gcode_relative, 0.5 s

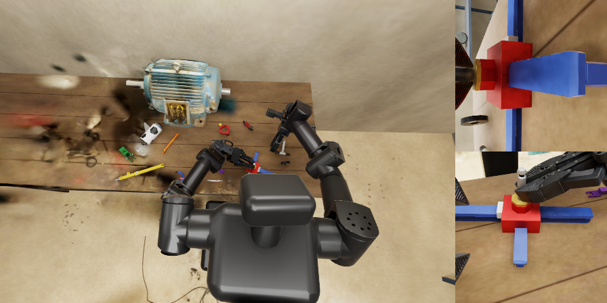R 407 -138 116, -58 29 -76, 75 -19 -64, 50. L 309 -33 74, -24 -82 -52, 96 -28 0, 14. Camera 50 92 1179, 29 2 -96, 8 -100 0

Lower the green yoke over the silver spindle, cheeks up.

T1 G91 G1 X0.0 Y0.0 Z0.0 A0.0 B0.0 C0.0 S50.0
T2 G91 G1 X-0.3 Y-0.2 Z-2.2 A0.2 B-0.2 C0.6 S39.6
